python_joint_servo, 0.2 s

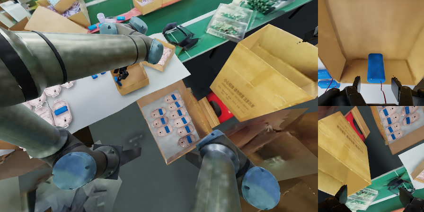R joints 44 -127 110 -95 -70 -40, 374 -368 436, 49 0 -87, 2 100 1, 88. L joints 61 -69 104 -92 -70 -155, 476 302 86, -29 55 -79, -87 -49 -3, 56. Camera 110 5 646, 32 5 -95, 7 -100 -3
right.servo_j([0.765, -2.220, 1.927, -1.663, -1.220, -0.697])
right.gripper.move(0.088)
left.servo_j([1.061, -1.201, 1.816, -1.612, -1.214, -2.698])
left.gripper.move(0.056)

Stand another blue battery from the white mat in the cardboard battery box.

left.servo_j([1.058, -1.312, 1.867, -1.655, -1.140, -2.927])
